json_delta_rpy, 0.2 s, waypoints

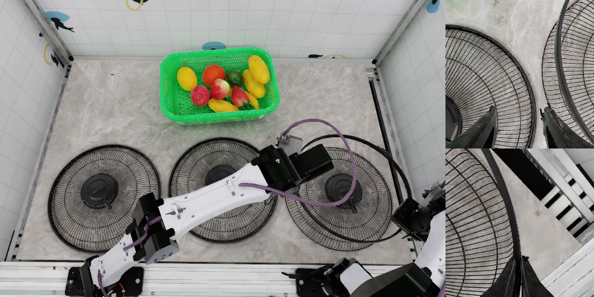R 139 -478 92, 8 -16 -98, -71 -70 5, 4. L 260 -148 145, 42 -14 -90, -30 -95 1, 37. Camera -1 -5 857, 42 0 -91, 1 -100 0

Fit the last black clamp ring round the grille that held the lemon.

{"right": {"position": {"x": 5.9, "y": -1.0, "z": 5.6}, "rotation": {"roll": -2.9, "pitch": -7.0, "yaw": 6.2}, "grip": 0.00}, "left": {"position": {"x": -6.3, "y": -37.6, "z": -6.2}, "rotation": {"roll": -1.2, "pitch": -7.5, "yaw": 3.3}, "grip": 0.41}}
